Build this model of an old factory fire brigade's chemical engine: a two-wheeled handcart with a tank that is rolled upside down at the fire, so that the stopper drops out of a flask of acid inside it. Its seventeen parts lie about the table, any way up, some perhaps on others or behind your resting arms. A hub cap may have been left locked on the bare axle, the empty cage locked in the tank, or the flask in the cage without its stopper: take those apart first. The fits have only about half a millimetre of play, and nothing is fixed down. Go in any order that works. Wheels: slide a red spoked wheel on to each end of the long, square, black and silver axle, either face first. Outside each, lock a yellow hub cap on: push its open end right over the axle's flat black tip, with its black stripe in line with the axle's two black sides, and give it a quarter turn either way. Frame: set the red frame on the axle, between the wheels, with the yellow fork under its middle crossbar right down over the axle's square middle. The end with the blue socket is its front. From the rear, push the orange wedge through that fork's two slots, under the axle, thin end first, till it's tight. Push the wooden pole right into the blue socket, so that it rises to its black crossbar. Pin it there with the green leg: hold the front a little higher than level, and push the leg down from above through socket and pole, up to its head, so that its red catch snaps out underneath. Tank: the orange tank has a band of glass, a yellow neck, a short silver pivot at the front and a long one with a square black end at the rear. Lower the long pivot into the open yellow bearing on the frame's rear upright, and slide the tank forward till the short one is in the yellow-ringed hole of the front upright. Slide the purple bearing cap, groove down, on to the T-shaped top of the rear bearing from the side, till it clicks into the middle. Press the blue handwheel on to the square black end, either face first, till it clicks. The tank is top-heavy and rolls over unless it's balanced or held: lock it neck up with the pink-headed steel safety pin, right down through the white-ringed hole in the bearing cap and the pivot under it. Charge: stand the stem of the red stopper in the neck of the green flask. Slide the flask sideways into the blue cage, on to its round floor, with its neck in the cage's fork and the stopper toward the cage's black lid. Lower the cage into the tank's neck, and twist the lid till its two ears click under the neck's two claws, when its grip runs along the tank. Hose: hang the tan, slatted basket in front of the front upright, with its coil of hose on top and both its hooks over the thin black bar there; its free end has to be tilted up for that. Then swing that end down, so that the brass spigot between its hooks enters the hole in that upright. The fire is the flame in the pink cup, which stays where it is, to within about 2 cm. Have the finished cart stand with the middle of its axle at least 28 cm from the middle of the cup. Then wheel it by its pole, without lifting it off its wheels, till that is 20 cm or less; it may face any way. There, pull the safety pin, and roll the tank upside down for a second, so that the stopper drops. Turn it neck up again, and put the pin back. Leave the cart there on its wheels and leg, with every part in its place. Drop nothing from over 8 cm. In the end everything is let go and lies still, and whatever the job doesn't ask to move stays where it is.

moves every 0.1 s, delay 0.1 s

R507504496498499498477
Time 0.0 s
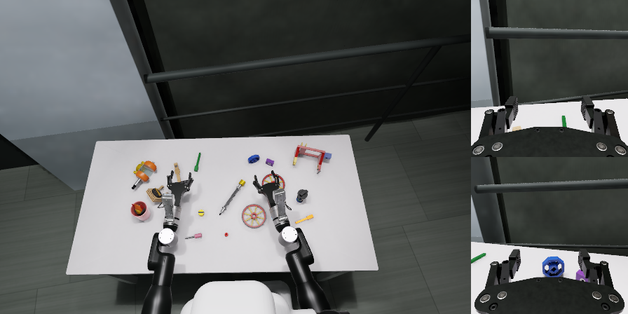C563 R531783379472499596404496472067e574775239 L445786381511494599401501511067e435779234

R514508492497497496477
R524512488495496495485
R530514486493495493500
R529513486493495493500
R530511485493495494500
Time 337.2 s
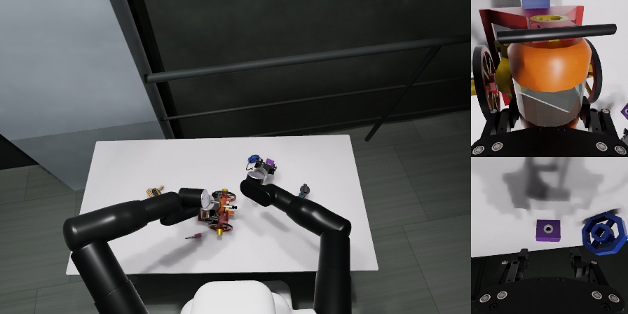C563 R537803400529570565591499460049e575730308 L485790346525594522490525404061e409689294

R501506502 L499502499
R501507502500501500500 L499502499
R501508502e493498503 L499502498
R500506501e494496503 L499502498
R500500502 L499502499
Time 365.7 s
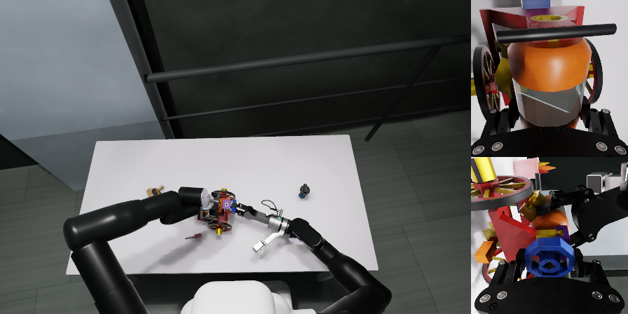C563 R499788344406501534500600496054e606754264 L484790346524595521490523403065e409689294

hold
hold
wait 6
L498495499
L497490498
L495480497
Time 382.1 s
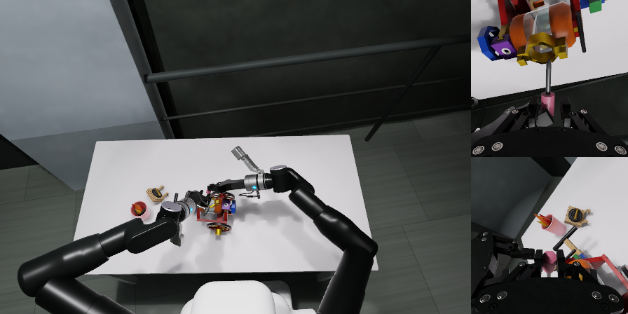C563 R477760354407537505468427439015e596736295 L473760347528579555592494462023e384699270

R507486495512496501490 L482507505494483494500
R509483494516494502490 L483511505494483494500
R510485494518493502490 L483512506494483495540
R511488493518492501490 L483513505493482495540
R511492493517491500490 L483513505493482495531
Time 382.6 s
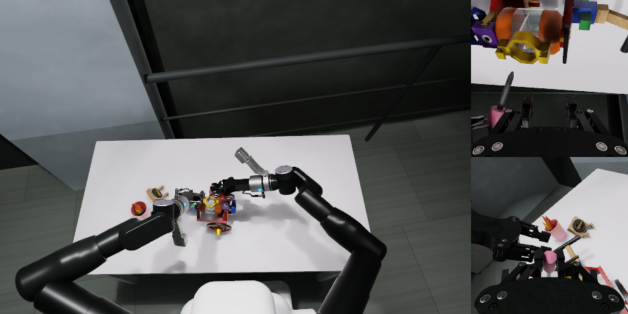C563 R481753351405532504478447418015e601733293 L464763350520581555598480494054e383701268

R510493495516490499490 L484513504494483496512e501509504
R509496495516489498490 L484512504494482497500e502508505
R510497497516489498490 L485512504494482497500
R510500497515489498490 L485512505494482497500
R509502497514488497490 L485512504494482497500
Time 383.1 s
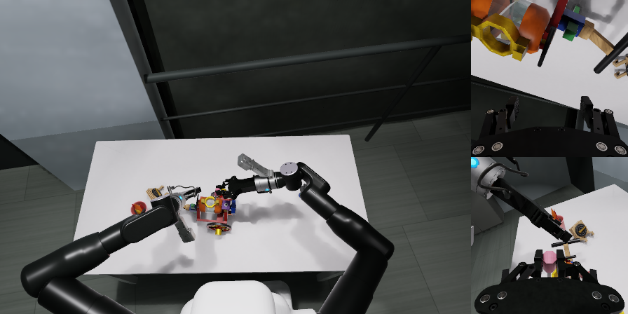C563 R486752348406534494496473404015e603728294 L456769353508586551593475528066e384703271

R509505497513487496490 L485511504495482498500
R508505497513487495490 L485511505495482498500
R507506497512487495490 L485512504494482499500
R507507497512486494490 L484512504494481499500e510491512
R506514498510488494490 L486511504495482499500e510489512
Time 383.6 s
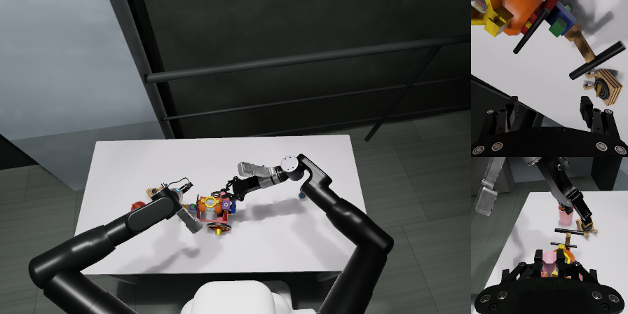C563 R491756345413544480520495402015e601724297 L449774355496590543576475559066e387703276

R505518499508490495490 L483509506496482500500
R503519499504494497490 L483510505495481500500
R500517500 L484511504495481500500
R499510500 L485511504495482500500e513489513
R500505500 L485511504495481499500e514486513
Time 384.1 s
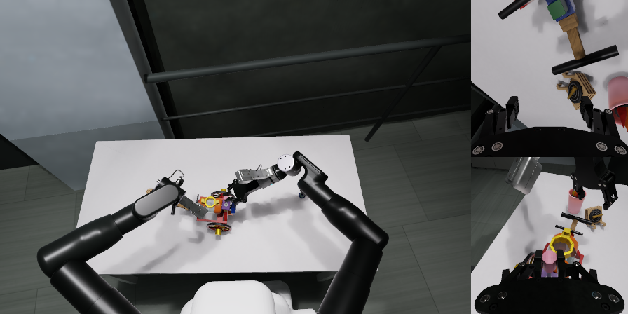C563 R492764345417550475529501404015e598724300 L441779357484593532552480583066e393700282

L482508507496481501500
L483509506496481500500
Re501492502 L484512504496481500500
Re501491502 L485512503496481500500e515493512
L486511503495481499500e517491512
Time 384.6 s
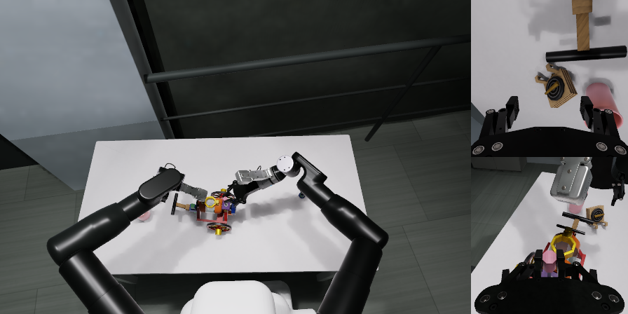C563 R492765345417550475529501404015e598723300 L434783360477596518519486597066e399698288

R500498501 L481508507496481501500
L482509506497481500500
L484512503496481499500
L484512503496481499500e516499511
L485512504496481499500e518497511
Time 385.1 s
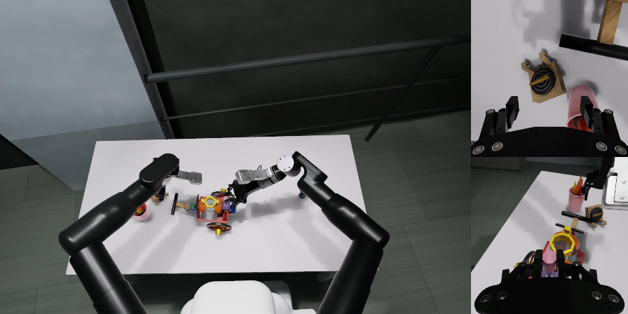C563 R492764345417550476529501404015e598722300 L426788362475597504485493599066e406698294

Re501492502 L481509506497481500500
Re501491502 L482510506497480499500
L484513503497480498500
L485513503497481498500e517508510
L488514502498485498500e516506508
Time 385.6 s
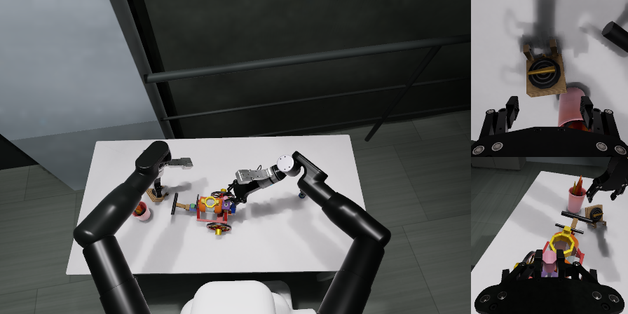C563 R492764345417550476529501404015e598720301 L418792365480598490452499588066e413701298

L487512503499491501500
L491513500498493500500
L495512498498495499500
L497511497499497499500
L499510497
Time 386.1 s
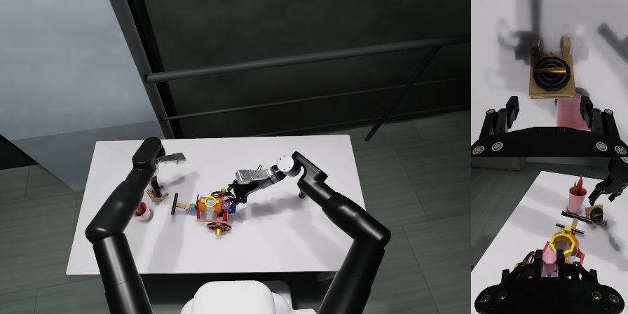C563 R492764345417550475529501404015e598720301 L414797366481597487442499582066e417704301

Re500493502 L499509498
Re500492502 L498509498
L499508498
L500505498
L500503498e504498501
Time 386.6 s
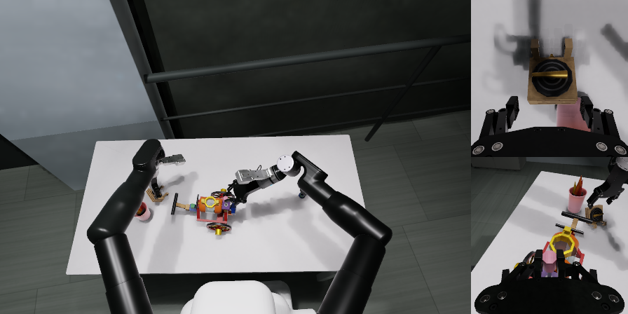C563 R492764345417550476529501404015e598718301 L413800366481597487442499581066e417706301

L500502499
L497500500
hold
hold
hold
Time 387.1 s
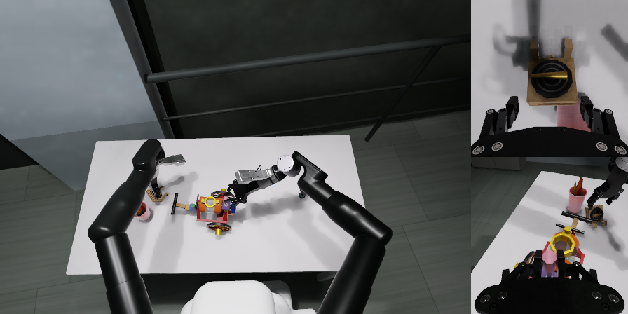C563 R492764345417550475529501404015e598718301 L414800366482597487442500581066e418705301

hold
R500502500
R500504499499500500490
R500505499
R500506499
R499506499
R499507499
R500508499
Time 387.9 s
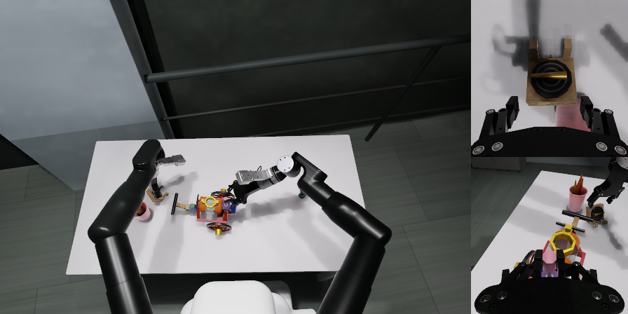C563 R492766345417549475529501404015e598719301 L414800366482597487442500581066e418705301

R500509499
R500509500
R499509500
R499510499e498498502
R500509499e498497502
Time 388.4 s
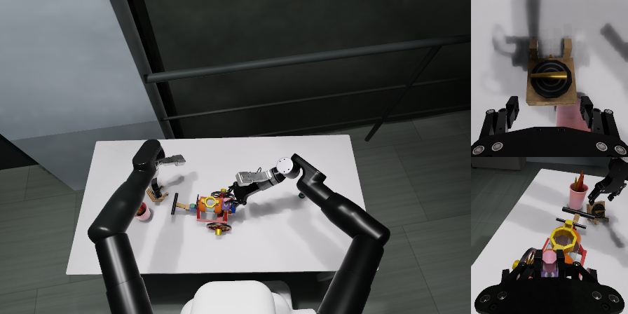C563 R492770345416549475529501404015e597720301 L413800366482597487442500581066e418705301

R500507499
R499507500
R499507500
R500509499
R500509499
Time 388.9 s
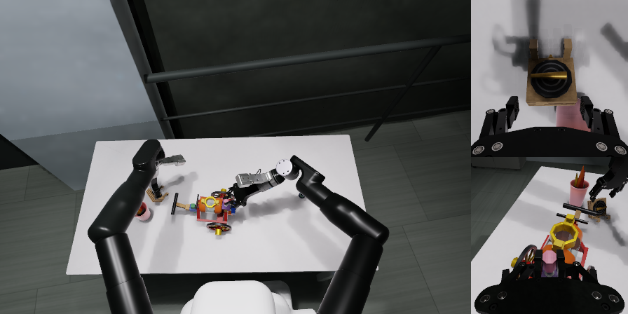C563 R492772345417549475529501404015e596720302 L413800366482597487442500581066e418705301

R499509499
R499509499
R500509499
R500508499
R500507499
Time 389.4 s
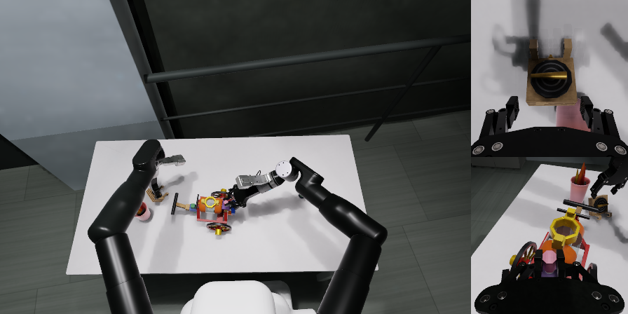C563 R492775345417549475529501404015e596721302 L413800366482597487442500581066e418705301

R500507499
R500505499
R499504499
R499503499
R500503499
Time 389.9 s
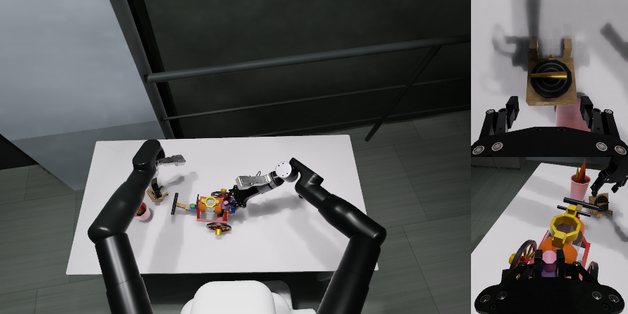C563 R492777345417549475529501404015e595721302 L414800366482597487442500581066e418706301

R500503499
R500503499
R500502499
R500502499
R500502499
R500501500 L501501498500499501500
R500501500 L502502497
R500501500500500499514 L501505497
R500501500500500499511 L499508498
R500500499500500499508 L498512498
R499497500 L498513498
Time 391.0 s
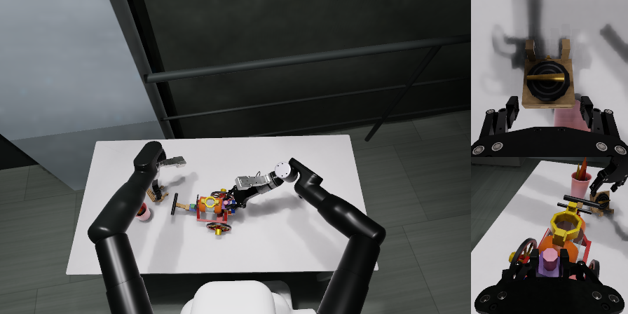C563 R492778345417550475529500404025e595722302 L414803365481597487441499581066e418707301

R499498500 L498512498
R500498501 L498510499
R500498501 L498507499
L499506500
L499507500
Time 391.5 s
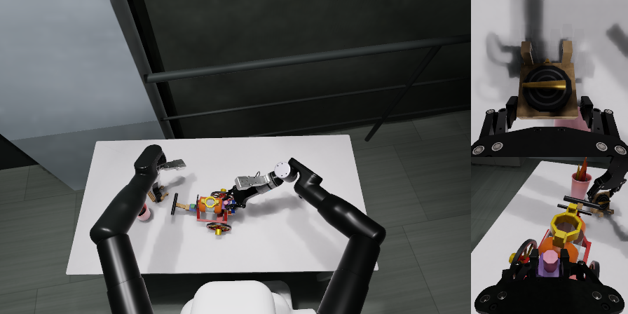C563 R492777345417550475529500404025e595721302 L413807364481597487441499581066e418710301

L499508499
L500506499
L500503500499499500477
L500501500500499500477
L500501500500500500485
